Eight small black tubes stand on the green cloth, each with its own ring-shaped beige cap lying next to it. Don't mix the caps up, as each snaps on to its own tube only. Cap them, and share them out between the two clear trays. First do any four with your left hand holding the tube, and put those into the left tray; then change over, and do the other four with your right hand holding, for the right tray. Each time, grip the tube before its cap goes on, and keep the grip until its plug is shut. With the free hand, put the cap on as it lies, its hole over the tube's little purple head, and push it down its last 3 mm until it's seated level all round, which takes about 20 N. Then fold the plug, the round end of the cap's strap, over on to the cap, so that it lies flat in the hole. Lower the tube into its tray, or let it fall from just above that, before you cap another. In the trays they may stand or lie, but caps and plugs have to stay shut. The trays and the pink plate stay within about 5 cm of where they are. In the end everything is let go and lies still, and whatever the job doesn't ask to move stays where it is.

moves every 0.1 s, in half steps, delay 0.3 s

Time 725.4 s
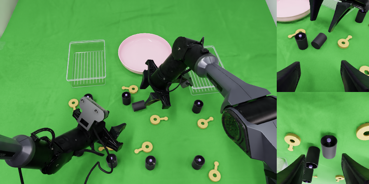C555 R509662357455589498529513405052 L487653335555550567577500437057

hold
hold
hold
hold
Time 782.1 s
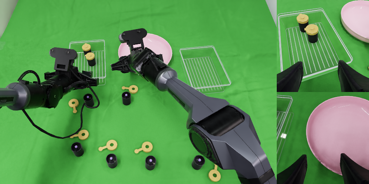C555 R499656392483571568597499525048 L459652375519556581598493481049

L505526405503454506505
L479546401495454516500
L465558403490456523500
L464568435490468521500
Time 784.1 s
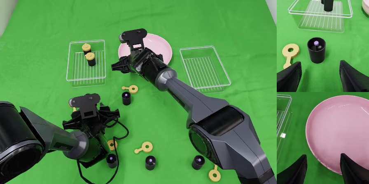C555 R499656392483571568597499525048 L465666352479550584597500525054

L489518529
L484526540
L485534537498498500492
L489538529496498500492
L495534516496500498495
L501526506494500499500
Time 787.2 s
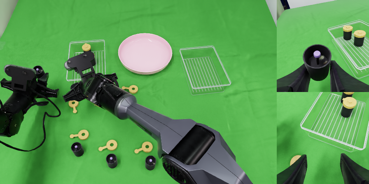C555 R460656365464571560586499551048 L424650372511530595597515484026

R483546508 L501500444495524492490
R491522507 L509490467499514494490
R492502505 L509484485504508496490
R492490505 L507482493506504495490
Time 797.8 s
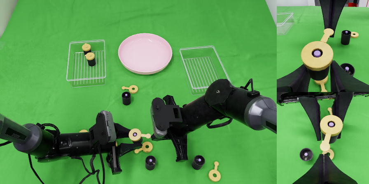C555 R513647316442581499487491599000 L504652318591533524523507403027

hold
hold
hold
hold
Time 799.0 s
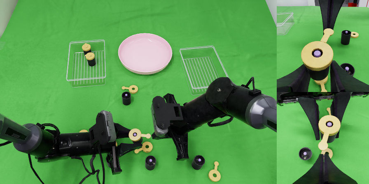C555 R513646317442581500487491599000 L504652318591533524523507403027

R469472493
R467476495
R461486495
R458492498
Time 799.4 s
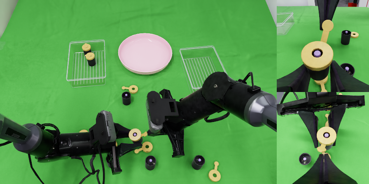C555 R510641317442581500487491599000 L504652318591533524523507403027

R456502498500500500500
R456514498
R470530501
R480538506
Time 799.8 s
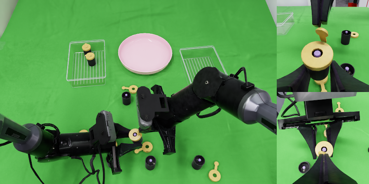C555 R505637317441581500487490599000 L504652318591533524523507403027

R491540509
R497540506
R498518500
R500498496
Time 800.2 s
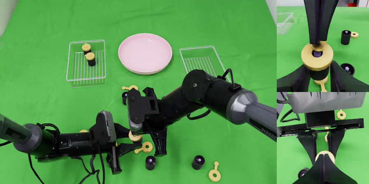C555 R500639316442581500486490599000 L504652318591533524523507403027

R516478495
R530460499
R538460501
R540468502
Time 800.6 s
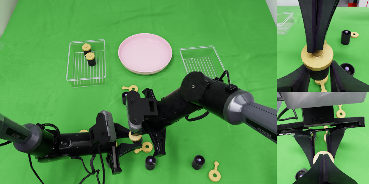C555 R500641317442581500486490598000 L504652318591533524523507403027

R526486500
R512496499
hold
hold
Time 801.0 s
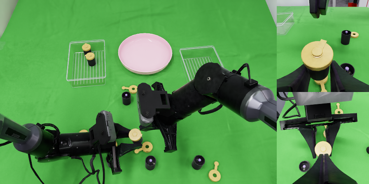C555 R506634317442581500487490599000 L504652318591533524523507403027

hold
R510506501500500498514 L495500516500494502490
R520512502501500494506 L491502533503488506490
R545524504503500488500 L475504577503474512490
R567536504506500481500 L462504614505460514490
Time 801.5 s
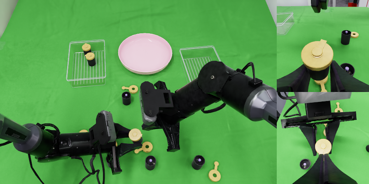C555 R507634317442581500487490599002 L504652318591533524523507403027

R593548502508498473511 L443498644505448516490
R609556502509496469511 L430494653503442516490
R618556497509496467512 L415492650499438516490
R622554495509494467508 L405488645495436514490
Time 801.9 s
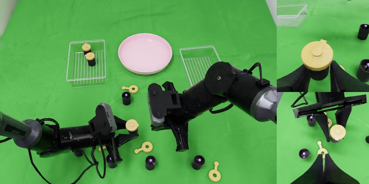C555 R514637318447585502486490599005 L500654329584539537536510407027

R621552489507494467511 L392484636491432511490
R623550485505492465508 L383478629487432507490
R623546479503490466511 L376476614480430502490
R622544473503488466508 L373472602476428498490
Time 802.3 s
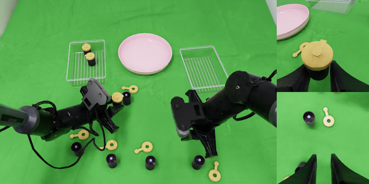C555 R533645317463593503482489598022 L486656353562548562565513425027

R619542465501488466511 L394474592473438494490
R619540459499486468508 L417476586473448490490
R607534460497486470510 L460486590477466492490
R593528461498486474506 L490504593478480496490
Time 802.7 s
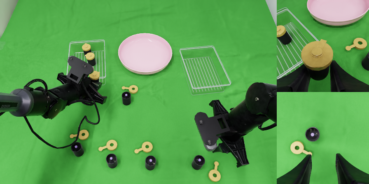C555 R554651313481598503475492597036 L466655371532559574589508455027

R566520470498490480505 L510524585480490500490
R546516478499492486500 L521536572484498501490
R525512488499494494500 L517546553490500501490
R511508493 L514550539
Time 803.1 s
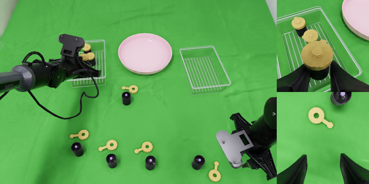C555 R571656306496600500469499595048 L458654387519568571596502473027

R504506496 L508538525
R500508496 L506524520
R500508496 L505502514
R500508498 L503486514506500497490
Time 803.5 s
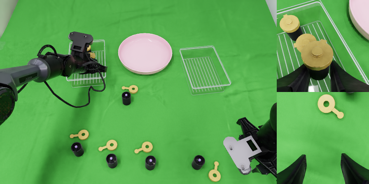C555 R575657304500600499467501594050 L461663395518573566596501473027

R500506498 L503480514508500497515
L503480514508500497515
L505480514508500497510
L503482512506500499500
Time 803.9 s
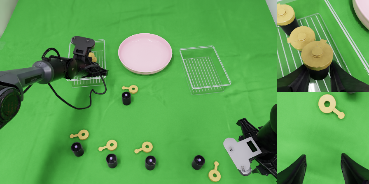C555 R575657304500600500466500594050 L461668395518574565596501473029

L503484510
L503488506
L500494502
L500496502
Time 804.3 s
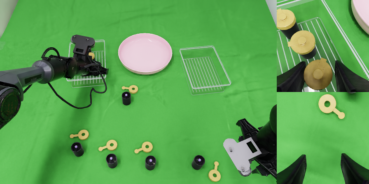C555 R575657304500600500466500594050 L461667396518573566596500473040

hold
hold
hold
L499488494
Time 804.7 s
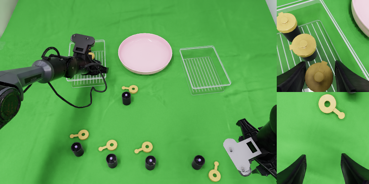C555 R575657304500600500466500594050 L461667397518572567596501473040

L497478488
L491460471
L488450453502500500500
L480452430506500497505
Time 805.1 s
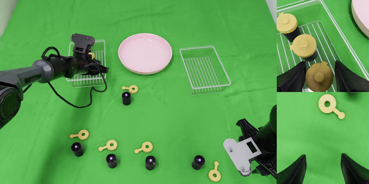C555 R575657304500600500466500594050 L461666397518572567596501473040

L476456414510500497505
L498466410514504495506
L522474410515506491505
L575482425513512489500
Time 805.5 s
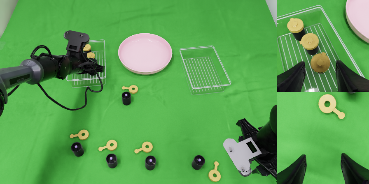C555 R575657304500600500466500594050 L459657390519570569596501473044

L617488435513518487500
L643492441511520487500
L649494438509520487500
L646500430509518487500
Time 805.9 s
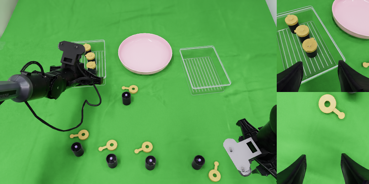C555 R575657304500600500466500594050 L464652377525562574595498470049

L642506423507516489500
L635516411505516491500
L628522402503514494500
L619524393502514496500
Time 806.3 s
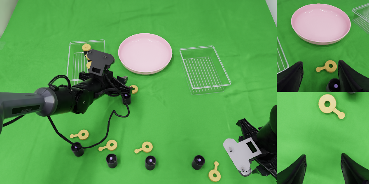C555 R575657304500600500466500594050 L490648368539553575591493458049

L612526387502512498500
L601528378502510500500
L593530371504510502500
L580532362504508504505
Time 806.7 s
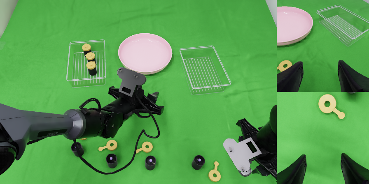C555 R575657304500600500466500594050 L513647352549547573586489450049

L567534357505508506505
L551538351505506510500
L538542348505506514500
L524550361506504518500
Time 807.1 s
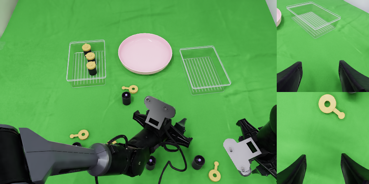C555 R575657304500600500466500594050 L530649331555544571582489444052

L513558378506504518500
L509568425505502514500
L511572465503500510500
L509562493501498508500
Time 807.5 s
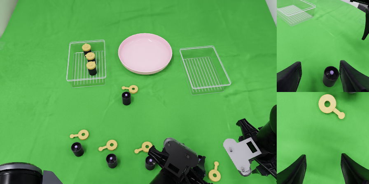C555 R575657304500600500466500594050 L538653307556543570580494440053

L505550506
L501532506
L498520504
L498512502
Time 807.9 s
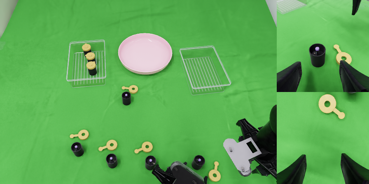C555 R575657304500600500466500594050 L540662300555545571579499439053

L496510502
L496510502
L496510500
L496510500
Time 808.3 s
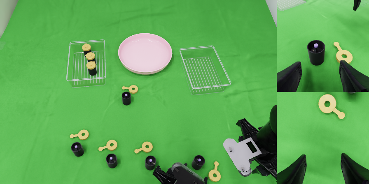C555 R575657304500600500466500594050 L541664300554545571580499439053

L498506500
L498504500
hold
hold
L505504508
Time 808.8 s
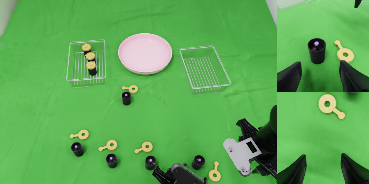C555 R575657304500600500466500594050 L541665300554545571580500439053

L509510515
L519520530
L526528540
L523536534498500500492
L520540524496500502492
L513534513496500502495
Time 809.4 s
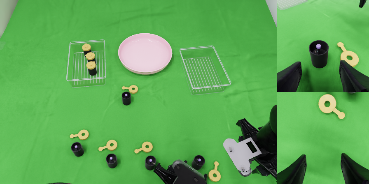C555 R575657304500600500466500594050 L542667304553545572580501440053

L510526501
L508514497
L504514496
L499514494496502502467
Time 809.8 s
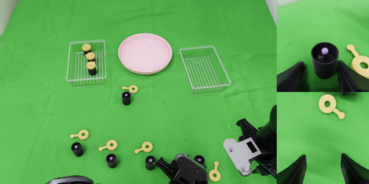C555 R575657304500600500466500594050 L544672310552545573581501442046

L499514494496502502467
L499514494496502504482
L497514494496502504486
L497500492496502502487
